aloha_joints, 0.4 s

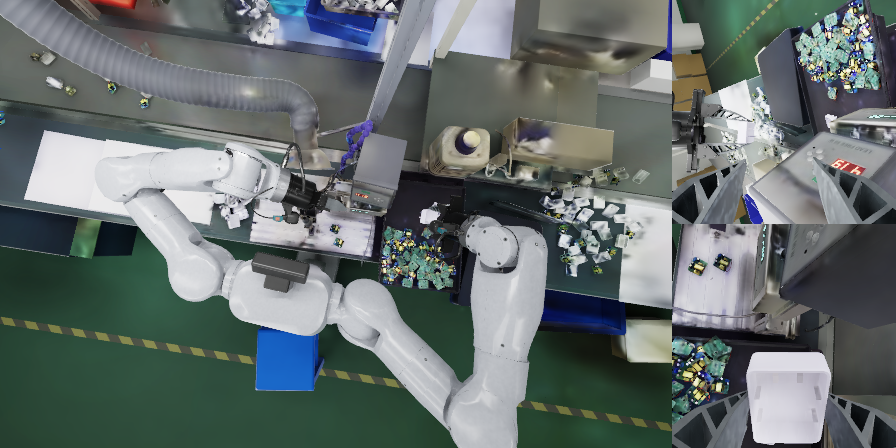R joints -51 41 57 -118 51 -13 70, 273 -326 415, 28 37 -89, 93 13 35, 37. L joints -6 -36 -24 -132 -18 -15 -50, 236 -82 485, 0 -85 -53, 18 53 -83, 40. Camera 124 -97 1142, 10 2 -100, 23 -97 0
[-0.100, -0.632, -0.421, -2.296, -0.319, -0.270, -0.865, 0.48, -0.889, 0.719, 0.997, -2.059, 0.892, -0.228, 1.216, 0.45]

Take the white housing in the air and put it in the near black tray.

[-0.116, -0.659, -0.412, -2.276, -0.356, -0.233, -0.890, 0.48, -1.452, 0.602, 1.251, -1.974, 0.713, 0.074, 1.101, 0.28]
